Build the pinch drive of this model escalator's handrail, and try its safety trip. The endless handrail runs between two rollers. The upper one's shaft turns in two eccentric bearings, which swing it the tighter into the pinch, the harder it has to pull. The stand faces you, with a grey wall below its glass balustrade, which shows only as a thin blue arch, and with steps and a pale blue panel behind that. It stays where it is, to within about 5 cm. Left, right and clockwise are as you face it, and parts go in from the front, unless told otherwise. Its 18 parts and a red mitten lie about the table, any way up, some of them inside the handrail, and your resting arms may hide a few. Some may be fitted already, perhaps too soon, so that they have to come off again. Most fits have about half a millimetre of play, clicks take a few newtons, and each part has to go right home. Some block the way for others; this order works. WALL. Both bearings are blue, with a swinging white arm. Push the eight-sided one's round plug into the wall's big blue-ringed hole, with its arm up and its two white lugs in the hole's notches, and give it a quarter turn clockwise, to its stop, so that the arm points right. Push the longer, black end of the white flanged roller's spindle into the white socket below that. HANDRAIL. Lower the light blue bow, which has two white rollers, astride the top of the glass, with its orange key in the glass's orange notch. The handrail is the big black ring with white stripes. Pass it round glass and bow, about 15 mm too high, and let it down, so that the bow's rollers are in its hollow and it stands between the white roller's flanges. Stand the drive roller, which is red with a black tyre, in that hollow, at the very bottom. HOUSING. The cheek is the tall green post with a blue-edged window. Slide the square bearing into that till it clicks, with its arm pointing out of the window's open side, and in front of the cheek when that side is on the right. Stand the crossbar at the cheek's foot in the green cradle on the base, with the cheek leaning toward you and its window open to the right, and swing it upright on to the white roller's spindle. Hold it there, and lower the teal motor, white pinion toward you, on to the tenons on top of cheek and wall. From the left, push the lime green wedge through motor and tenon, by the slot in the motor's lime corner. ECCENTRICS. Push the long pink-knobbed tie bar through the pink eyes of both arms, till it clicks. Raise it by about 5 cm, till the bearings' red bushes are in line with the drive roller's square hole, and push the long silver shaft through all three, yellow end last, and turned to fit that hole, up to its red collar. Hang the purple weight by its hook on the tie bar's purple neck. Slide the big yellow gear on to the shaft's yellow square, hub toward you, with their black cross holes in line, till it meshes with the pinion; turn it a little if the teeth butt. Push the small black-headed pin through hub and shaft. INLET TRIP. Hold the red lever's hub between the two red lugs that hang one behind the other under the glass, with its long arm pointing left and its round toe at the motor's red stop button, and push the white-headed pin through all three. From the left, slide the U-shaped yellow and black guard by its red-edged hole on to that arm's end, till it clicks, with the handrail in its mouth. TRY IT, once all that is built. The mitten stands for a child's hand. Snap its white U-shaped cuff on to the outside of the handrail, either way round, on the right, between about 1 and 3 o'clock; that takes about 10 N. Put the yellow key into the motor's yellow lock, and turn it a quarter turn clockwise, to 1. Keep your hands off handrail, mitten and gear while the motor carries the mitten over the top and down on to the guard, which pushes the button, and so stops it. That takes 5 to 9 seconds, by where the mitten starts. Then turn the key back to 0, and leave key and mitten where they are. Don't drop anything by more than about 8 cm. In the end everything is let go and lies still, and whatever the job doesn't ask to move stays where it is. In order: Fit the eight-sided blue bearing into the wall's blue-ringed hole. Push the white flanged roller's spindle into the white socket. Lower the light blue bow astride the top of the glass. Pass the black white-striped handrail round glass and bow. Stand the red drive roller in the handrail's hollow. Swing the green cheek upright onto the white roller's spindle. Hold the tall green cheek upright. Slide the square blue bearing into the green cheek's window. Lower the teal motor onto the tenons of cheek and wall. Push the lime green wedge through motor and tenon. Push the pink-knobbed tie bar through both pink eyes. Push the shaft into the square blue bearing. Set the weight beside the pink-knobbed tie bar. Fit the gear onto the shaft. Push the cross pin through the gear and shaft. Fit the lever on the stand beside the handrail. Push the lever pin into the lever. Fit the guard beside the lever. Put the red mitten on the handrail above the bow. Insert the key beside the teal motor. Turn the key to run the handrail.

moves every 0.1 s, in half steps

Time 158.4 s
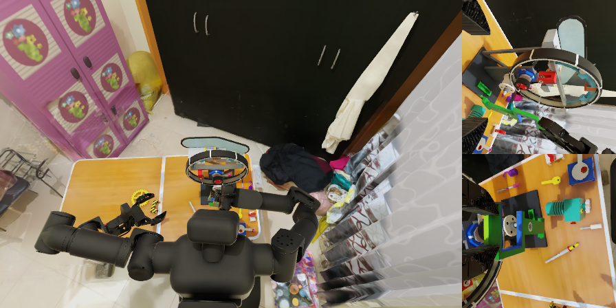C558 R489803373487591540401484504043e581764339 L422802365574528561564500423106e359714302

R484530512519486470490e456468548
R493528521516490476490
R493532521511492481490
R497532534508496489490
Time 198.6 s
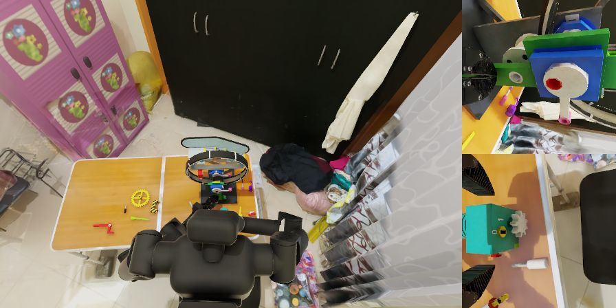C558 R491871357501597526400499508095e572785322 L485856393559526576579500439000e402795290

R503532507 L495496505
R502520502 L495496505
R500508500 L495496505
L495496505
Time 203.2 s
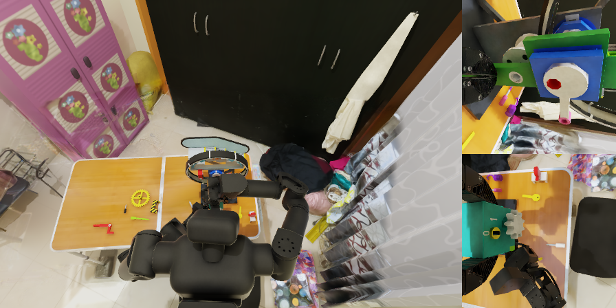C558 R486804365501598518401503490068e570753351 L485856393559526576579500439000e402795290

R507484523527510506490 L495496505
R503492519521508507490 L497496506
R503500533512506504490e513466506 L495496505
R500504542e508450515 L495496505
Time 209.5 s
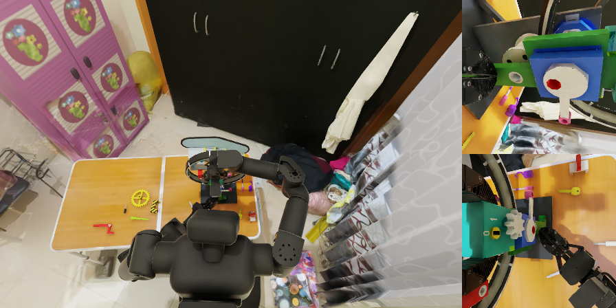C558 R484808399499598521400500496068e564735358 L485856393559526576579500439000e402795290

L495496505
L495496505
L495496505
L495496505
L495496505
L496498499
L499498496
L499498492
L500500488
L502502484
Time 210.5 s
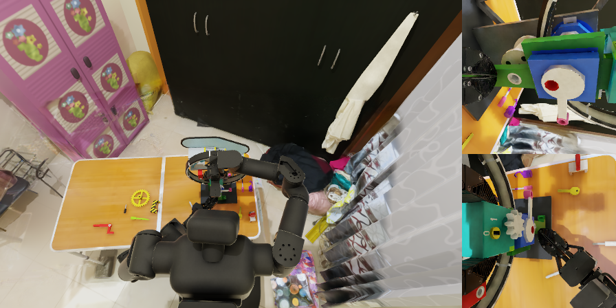C558 R485809399499598521400500496068e564735358 L485855393558525577580501440000e401795289

L505506479
L505506481
L504508484
L506508487
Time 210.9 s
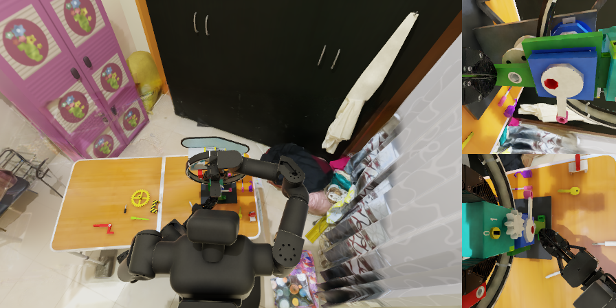C558 R485808398499598521400500496068e564735358 L485855392558525577580501440000e401794289

L506508487
L506508487
L506508487
L505506491
L503504494
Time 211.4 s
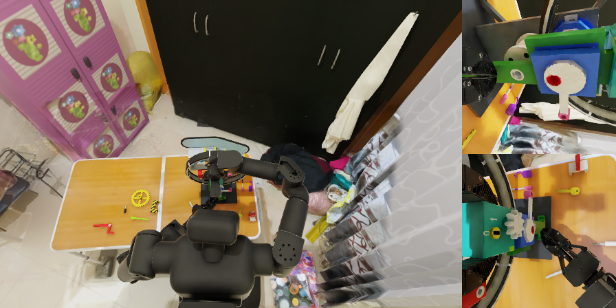C558 R485808398499598521400500496068e564735358 L485856391559526577579501439000e401794288

L501502496
hold
hold
R500504498
R503506496
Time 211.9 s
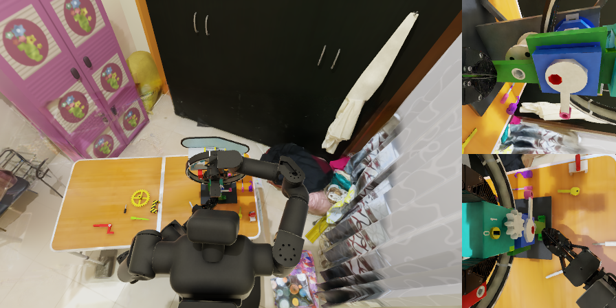C558 R485808398499598521400500496068e564735358 L485856391559526577579500439000e401794288

R501512496
R501516496
R501516496
R501516496
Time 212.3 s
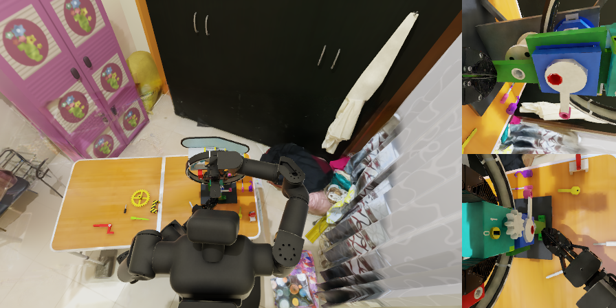C558 R485809398499598522400500496068e565736358 L485856391559526577579500439000e401794288

R500516498
R500514498
R502510498
R502510498
R500510498
R500510498
R500510498
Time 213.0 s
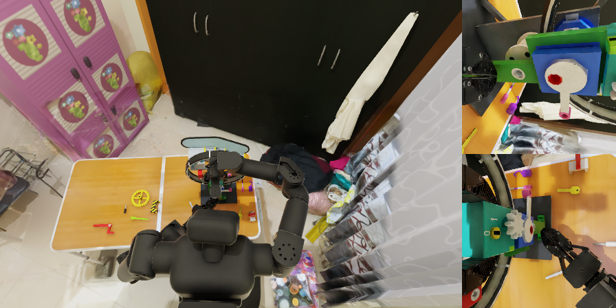C558 R485810398499598521400500496068e565736358 L485856391559526577579500439000e401794288

R500508498
R502506498
R502506498
R500504498
R500504498
R502506498
R502506498
R500504498
R500504498
R502506498
R502506498
R500502500500500500514
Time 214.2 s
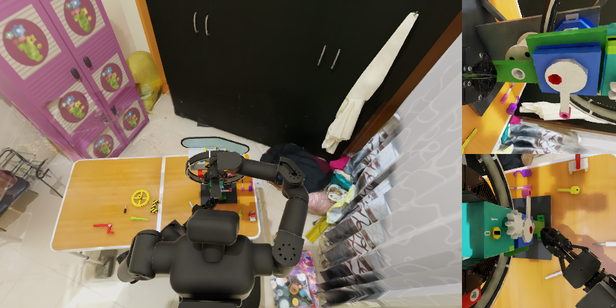C558 R485811398499598521400500496068e565736358 L485856391559526577579500439000e401794288

R500500500500500500508
R500500500500500500506
hold
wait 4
R500490500 L497498495
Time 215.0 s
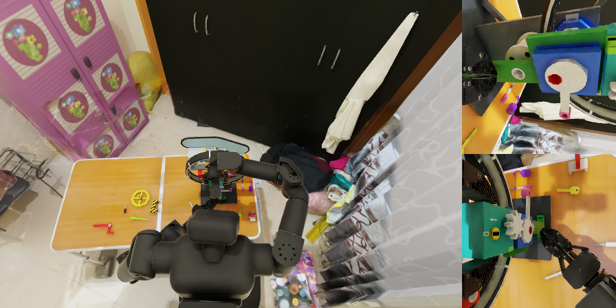C558 R485811398499598521400500496075e565736358 L485856391559526577579500439000e400794288

R500484498 L492496489
R501464494 L476492474498502502500
R502450490 L463488464
R504446488499504504530 L440494471497506510540
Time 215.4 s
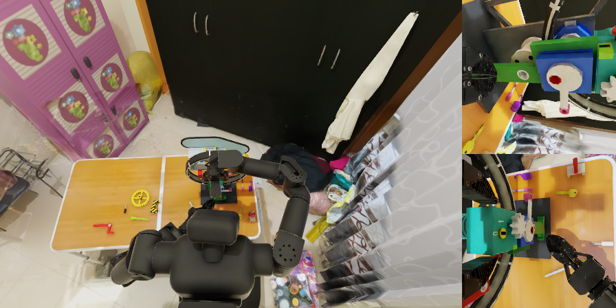C558 R485803396499598521400499497079e567734357 L479855385560528575578501437004e393790285

R508454487497506508530 L427500477491512519540
R525474484493518517522 L401502487490516529536
R540490480490528525509 L389500487487520532518e414424507
R555504472483534532500 L372504488484524536507
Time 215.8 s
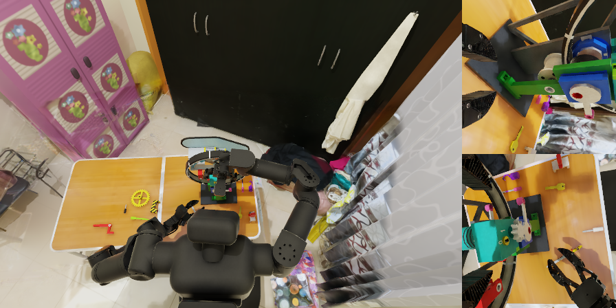C558 R490799393487598516402485512106e579735352 L459857380561548562567510426043e376776286

R557504468480538537500 L364502489484524538500
R566506468480542539500 L356504490483524542500
R566506466479544541500 L358502492485526542500
R570506464479546541500 L357502494485526542500
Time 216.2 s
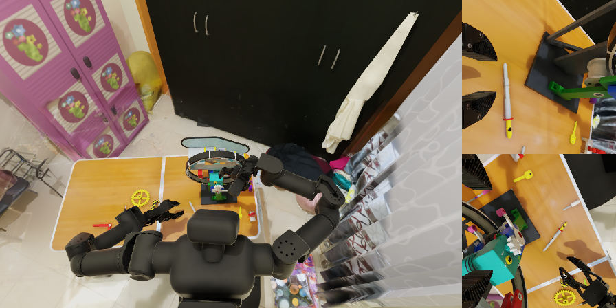C558 R503799387461592510420461545106e600739334 L429859376553573542547516413044e364757291

R570506464480546539500 L357504494483526542500
R570508464478544539500e575500380 L355504494483526542500e484454514
R572508465478544539500e563488378 L353504494485524542500e491468509
R572508467478546541500 L356506492483522542500
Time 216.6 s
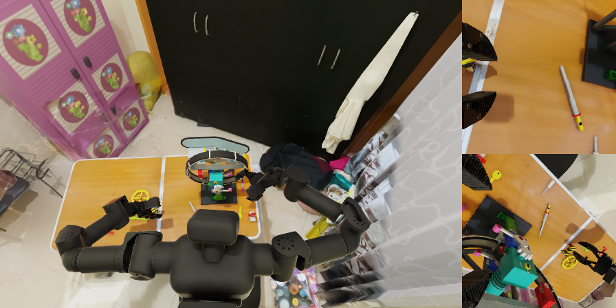C558 R515799381441579513449451571106e614739313 L403861373537590525526516405044e360748294

R572510465478546539500 L354508490483524542500
R574512465478544537500 L361504497486524538500
R573512461476544539500 L365506493484522538500
R576516463476546541500 L385504497487518532500
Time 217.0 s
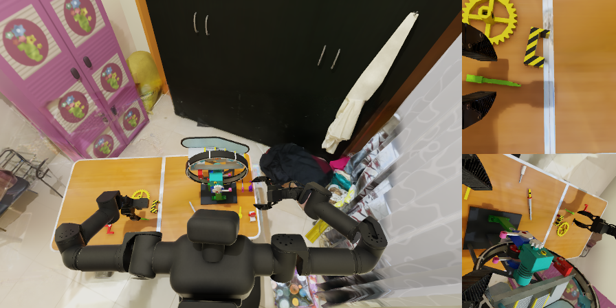C558 R530798374423557527497455589106e620728291 L370863369508600505502505400044e360747297

R576518463476546541500 L403504497490516527500
R576518463476546539500 L436502498493512517500
R575516463476544539500 L465502501497506510500
R571516462476542537500 L488502502
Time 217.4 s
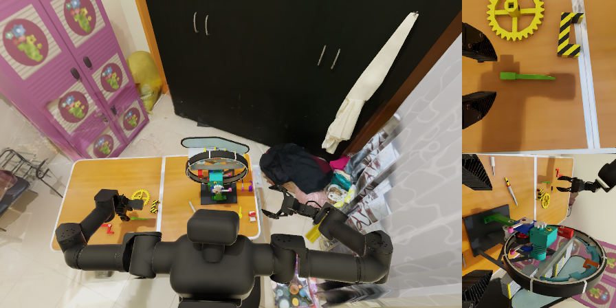C558 R544799368420538546538474589106e621722282 L358863367496600500494500400044e361748298

R568518464476542537500 L499500504
R557514468479536533500 L501500504
R551516469482530528500 L501500504
R534510479489520517500e499496506
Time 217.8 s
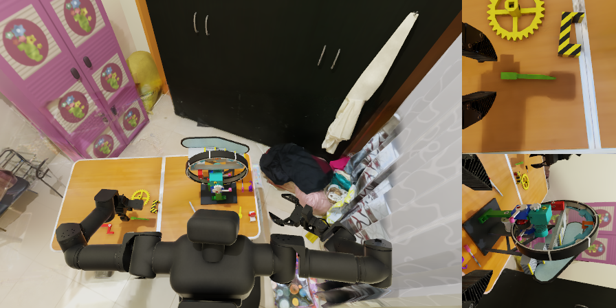C558 R555800363425527561562497578106e620720279 L358864368496600500494500400044e361749298

R519510485493512509500e501496508
R507504493497504504500
R503504496
hold
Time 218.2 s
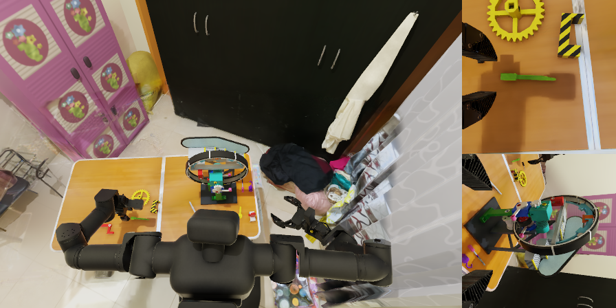C558 R557801362427526563565499576106e621720280 L358863368496600500494500400044e361749298

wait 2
L500516500
L500532500
L502554498
L502566500
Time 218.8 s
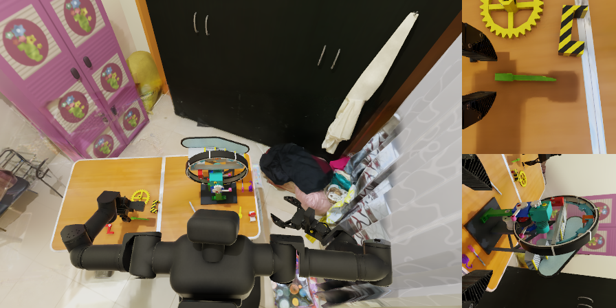C558 R557801362427526563565500576106e621720280 L358870368496600501494500400044e363754299

L502544498
L498530500
L493532505
L502530500
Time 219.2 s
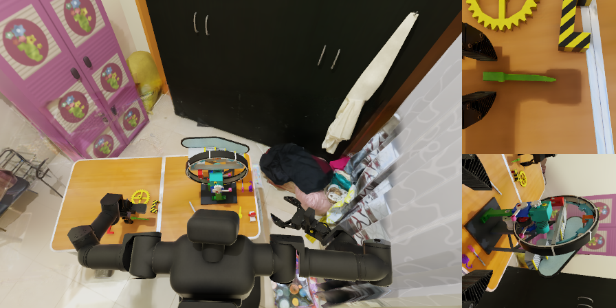C558 R557801362427526563565500576106e621720280 L358879368496600500494500400044e367761301

L500518500
L498506502
hold
L500500502500502500460
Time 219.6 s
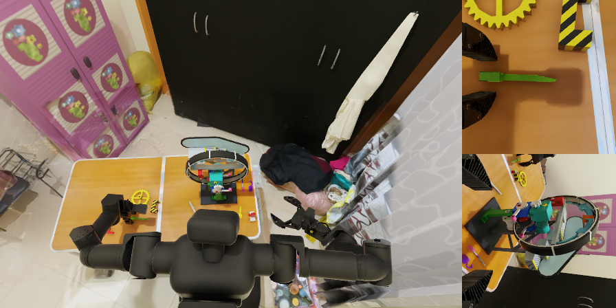C558 R557801362427526563565500576106e621720280 L358881368496600500494500400044e368763302

L500500500500502500460
L500500500500500500467
L500500500500500500487
L500500500500500500488
L500500500500500500488
L500500500500500500488
L500490500
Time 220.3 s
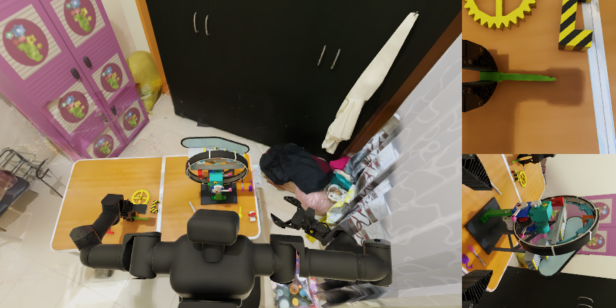C558 R557801362427526563565500576106e621720280 L358881368496600500493500400014e368763302

L500478500
L498450498
L500426498
L500430500
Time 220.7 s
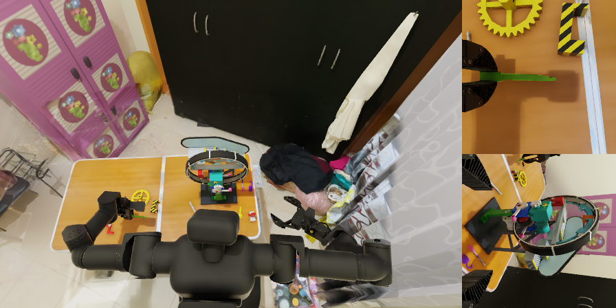C558 R557801362427526563565500576106e621720280 L358870368496600501494500400014e363755299

L502446500
L502474498
L498492500
L501502496
